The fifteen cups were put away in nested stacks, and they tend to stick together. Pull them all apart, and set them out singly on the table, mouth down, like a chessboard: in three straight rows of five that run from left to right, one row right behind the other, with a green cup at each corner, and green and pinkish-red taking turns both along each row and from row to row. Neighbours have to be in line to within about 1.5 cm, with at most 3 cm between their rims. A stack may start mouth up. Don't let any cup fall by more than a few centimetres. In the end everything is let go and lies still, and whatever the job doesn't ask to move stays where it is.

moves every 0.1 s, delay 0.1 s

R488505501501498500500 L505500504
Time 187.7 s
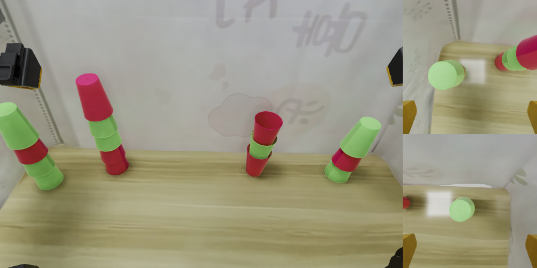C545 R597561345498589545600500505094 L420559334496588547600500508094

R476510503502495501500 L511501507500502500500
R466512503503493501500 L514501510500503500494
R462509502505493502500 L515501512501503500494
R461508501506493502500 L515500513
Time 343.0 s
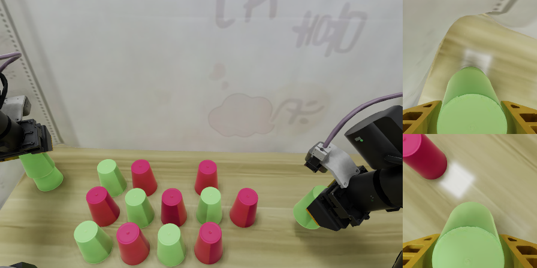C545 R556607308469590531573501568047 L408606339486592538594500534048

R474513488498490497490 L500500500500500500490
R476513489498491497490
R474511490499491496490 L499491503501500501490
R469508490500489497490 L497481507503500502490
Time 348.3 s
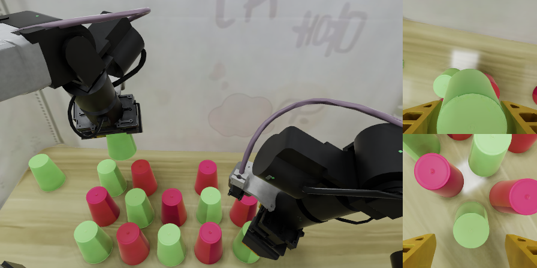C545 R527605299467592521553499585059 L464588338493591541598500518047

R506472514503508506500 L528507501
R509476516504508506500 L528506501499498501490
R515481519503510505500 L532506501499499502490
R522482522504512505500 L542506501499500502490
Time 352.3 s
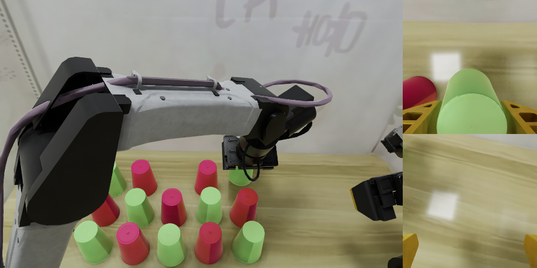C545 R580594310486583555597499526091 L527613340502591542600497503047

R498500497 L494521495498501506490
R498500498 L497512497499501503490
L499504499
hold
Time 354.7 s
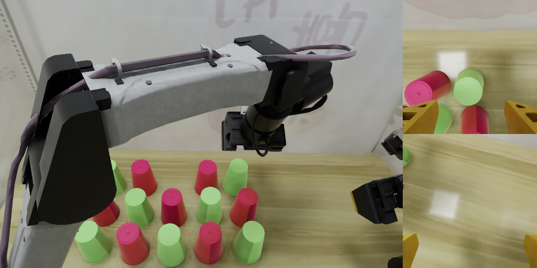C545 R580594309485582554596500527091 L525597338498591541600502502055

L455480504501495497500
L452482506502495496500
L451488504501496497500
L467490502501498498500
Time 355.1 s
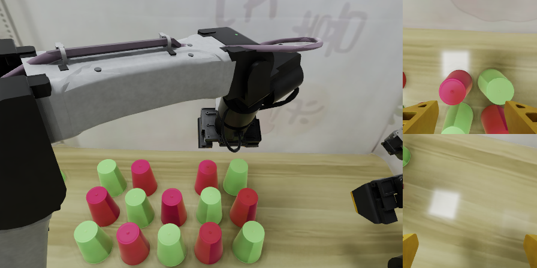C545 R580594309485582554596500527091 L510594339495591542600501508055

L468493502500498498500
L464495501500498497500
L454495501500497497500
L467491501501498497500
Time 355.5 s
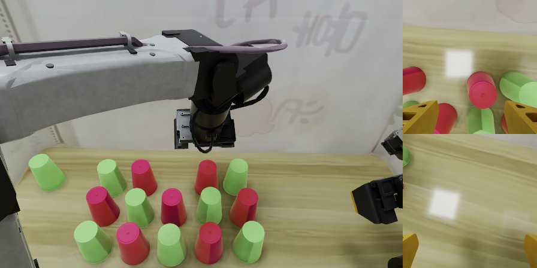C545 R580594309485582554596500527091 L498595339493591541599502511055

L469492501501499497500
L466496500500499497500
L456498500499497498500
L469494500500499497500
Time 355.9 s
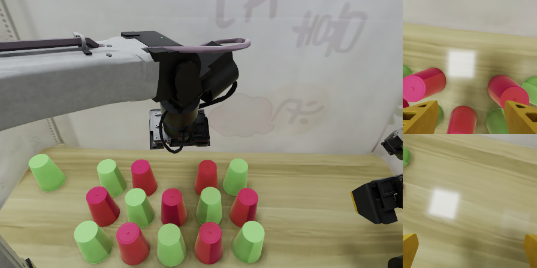C545 R580594309485582554596500527091 L485595339491591541599503515055

L470494500500499497507
L466497500500499497507
L457499499500498497500
L471496499500499497500
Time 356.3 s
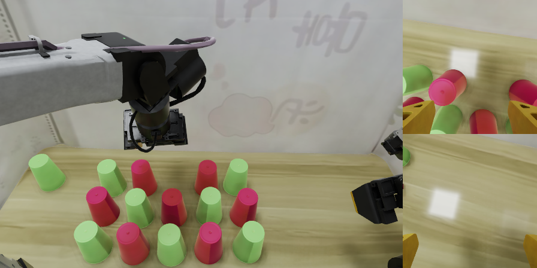C545 R580594309485582554596500527091 L475596339490591540598502518061

L471496498500500497506
L467498499500499497506
L458499498500498498500
L472497499
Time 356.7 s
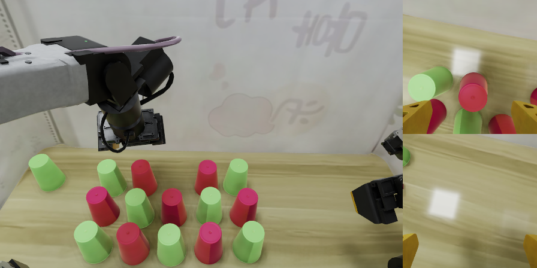C545 R580594309485582554596500527091 L462597339489591540597502522067

L473498499500501497505
L468500499500500497505
L459500498500499498500
L473497498
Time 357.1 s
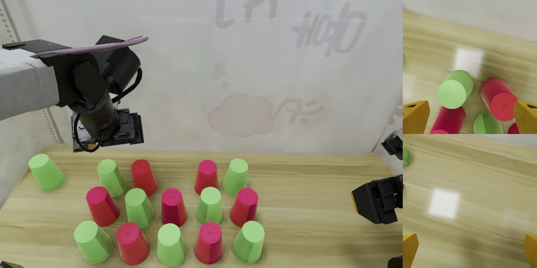C545 R580594309485582554596500527091 L452598339487591539597503526071

L474498498501501497506
L469499499501501497506
L460500498501500498500
L474498498
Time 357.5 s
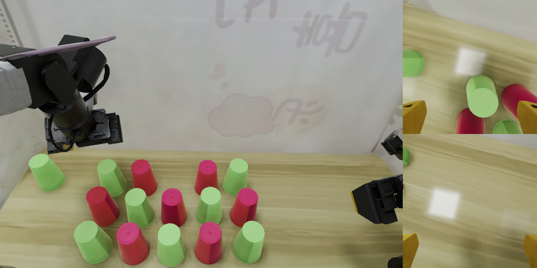C545 R580594309485582554596500527091 L440598339486591538596503529077

L475499498501502498500
L470499499501501497500
L461500499
L475498499502502498500
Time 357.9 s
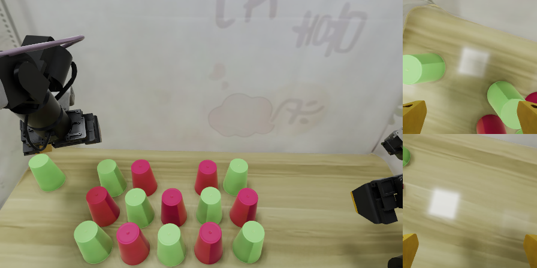C545 R580594309485582554596500527091 L428599339484592537594503533077

L477500499502503498500
L473502499502502497500
L467503499502501497500
L476503499501502498500
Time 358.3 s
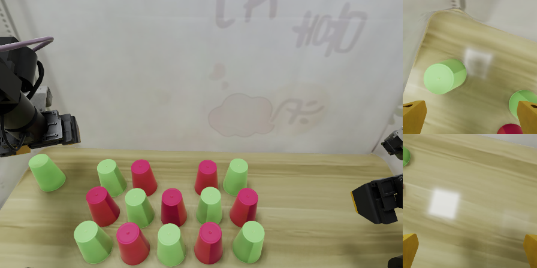C545 R580594309485582554596500527091 L417600338483591537594503535077

L485509500501503497500
L490515500500503497500
L491517499499502497500
L493515499500502497500
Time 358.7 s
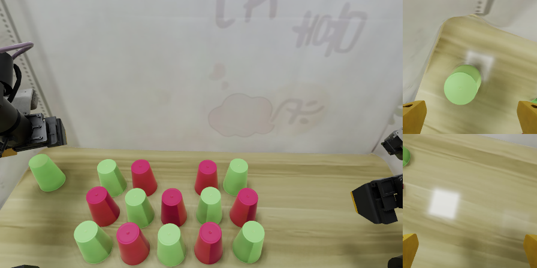C545 R580594309485582554596500527091 L412603338483591537594503534077

L494511500500501497500
L496510499500501497500
L496509500501501497500
L496509499501501497500
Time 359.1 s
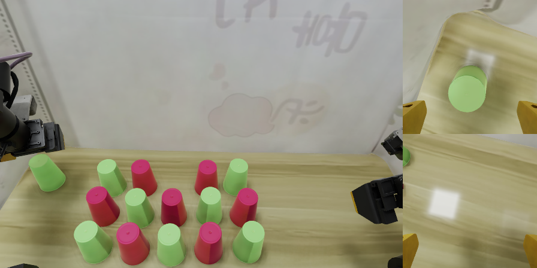C545 R580594309485582554596500527091 L410606338483591537594504534077

L495509499500500497500
L497508499500500497500
L498505500501501497500
L499503500501501497500
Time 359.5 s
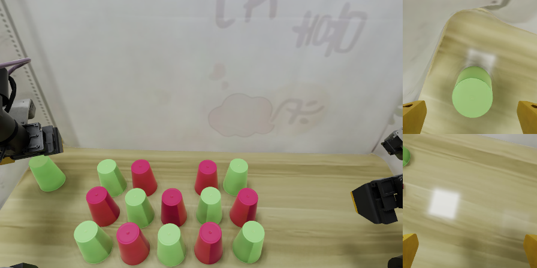C545 R580594309485582554596500527091 L409608338483591537594504534077

L500502500501501497500
L501502500501500497500
L501502500501500497500
hold
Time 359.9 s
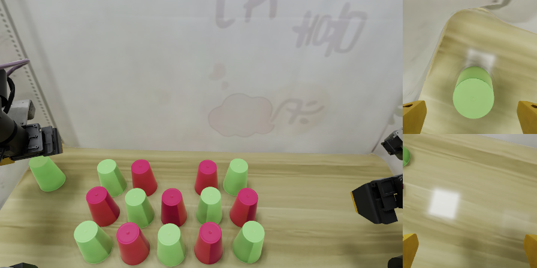C545 R580594309485582554596500527091 L409608338484591537594503534077

hold
hold
hold
hold
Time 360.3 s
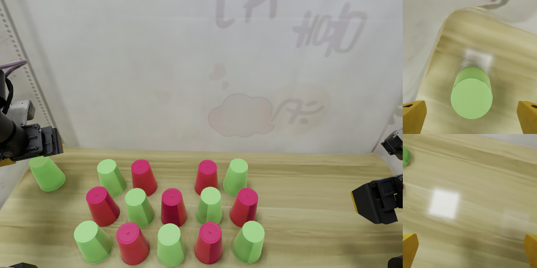C545 R580594309485582554596500527091 L409609338486591538594501534077

hold
L498513501
L498525503
L499533500
L501533497
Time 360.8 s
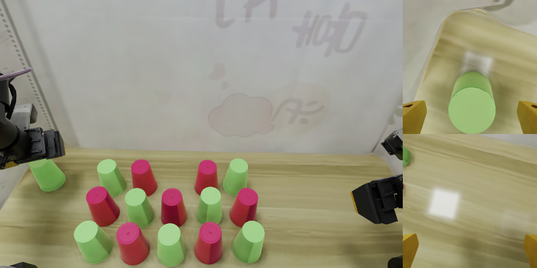C545 R580594309485582554596500527091 L408615340485591539594501534077

L501520497
L501509497
L500500500500500500484
L500499501500500500484
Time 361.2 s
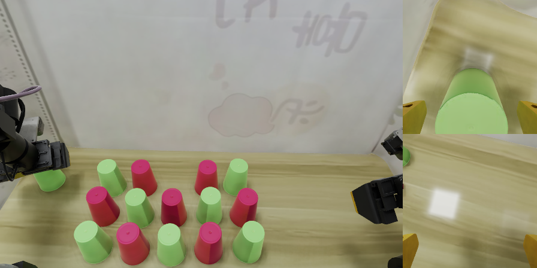C545 R580594309485583554596500527091 L409621339486592537594501534069

L500499501500500500492
hold
hold
hold
L499499501500500500476
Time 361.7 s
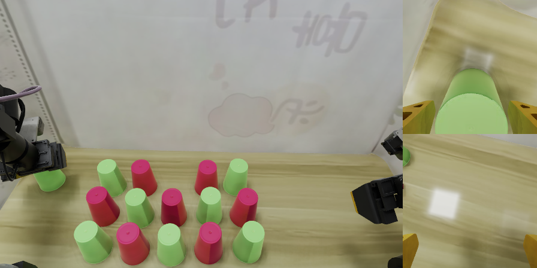C545 R580594309485583554596500527091 L409621339486592537594501534061

L500498501500500500476
L500498501501500500489
L499498501501500500490
L499498501500500500490
L499498501500500500490
L498487507503500501490
L495475512505500502490
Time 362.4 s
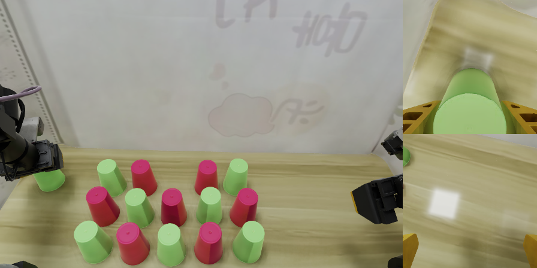C545 R580594309485583554596500527091 L409621338486592537594501534048

L495464512505500502490
L496457510505500502490
L498465504504500502490
L499473502504500502490
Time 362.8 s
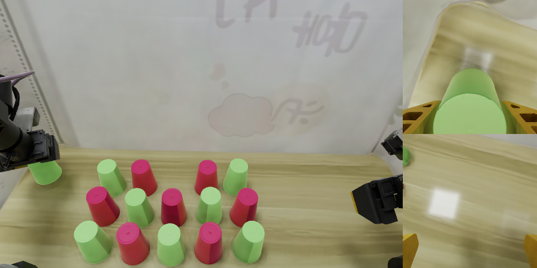C545 R580594309485583554596500527091 L408612340486592537594501534048

L500481498502500501490
L501484497501500501490
L499484501
L498485504504500502490
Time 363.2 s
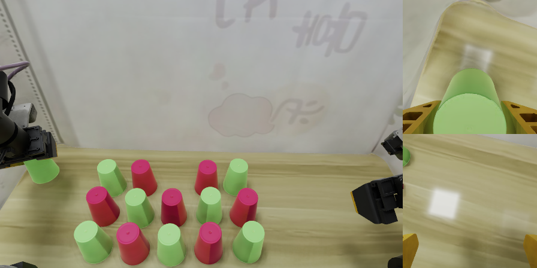C545 R580594309485583554596500527091 L409610338487593534594501534048

L498487504504500502490
L498488503504500502490
L498488503504500502490
L499489503503500501490
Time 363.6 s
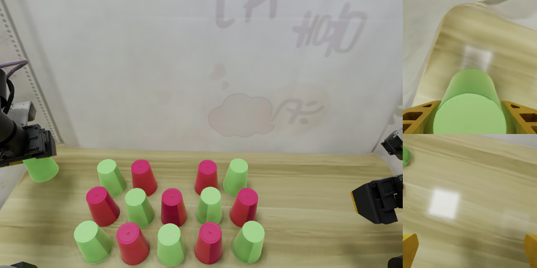C545 R580594309485583554596500527091 L409609338486592536594501534048

L499493502
L499498501
hold
hold
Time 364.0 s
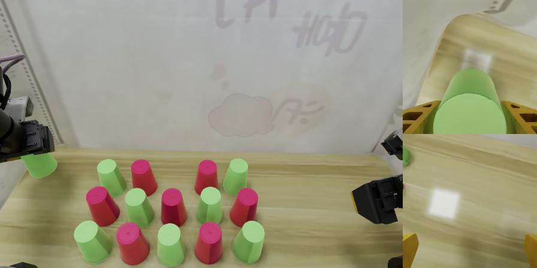C545 R580594309485583554596500527091 L408607339486592537594501534048

L501489500500503500490
L503477500500506500490
L517466502502511501490
L531461503503515501490
L543471503502517500490
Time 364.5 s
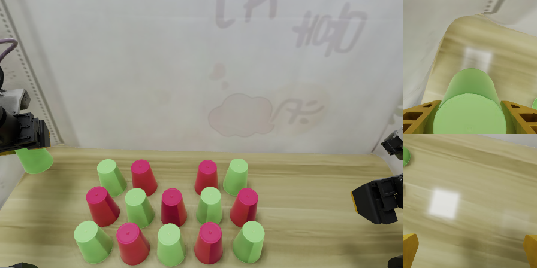C545 R580594309485583554596500527091 L412598337488592537596502527048

L547482504502517499490
L546492502500516499490
L547495500500515499490
L547495500501515499490
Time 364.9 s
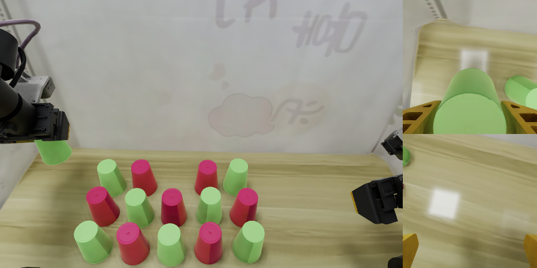C545 R580594309485583554596500527091 L429593338497592540600502505048

L545495500501514499490
L544496499500514499490
L545496499499514499490
L543497499499513500490
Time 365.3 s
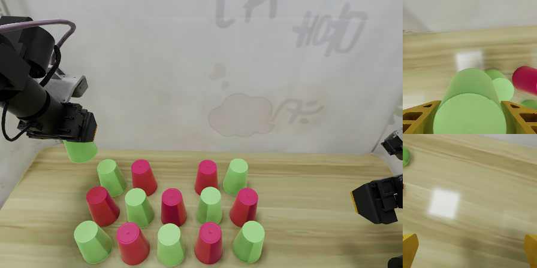C545 R580594309485583554596500527091 L443590338505591541599501486048

L543498499499513500490
L543500499498513500490
L541502499498512500490
L541503499498512501490
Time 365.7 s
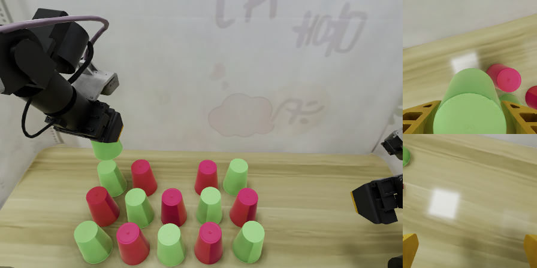C545 R580594309485583554596500527091 L456588338512591541596501471048

L543503499498513501490
L543502500498513501490
L543505499497512501490
L544508499497513501490
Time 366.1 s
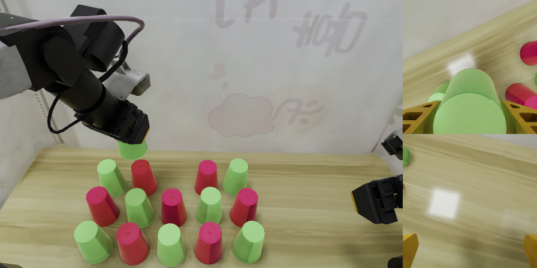C545 R580594309485583554596500527091 L469587337518590539590500456048

L545510498497513502490
L540521499498513502490
L537530500499513501490
L530537498498512502490
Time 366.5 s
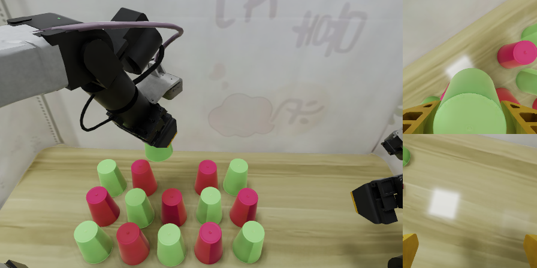C545 R580594309485583554596500527091 L483588339525589538583501444048

L518552492495512504490
L510560490494512504490
L504560488494512504490
L502548488493510504490
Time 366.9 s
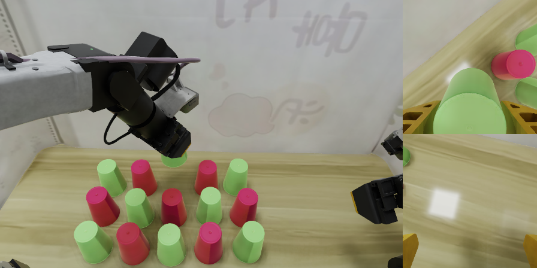C545 R580594309485583554596500527091 L487600339528589536577502436048

L501542488494507504490
L502538491495505503490
L500539490494503503490
L499538489494502503490
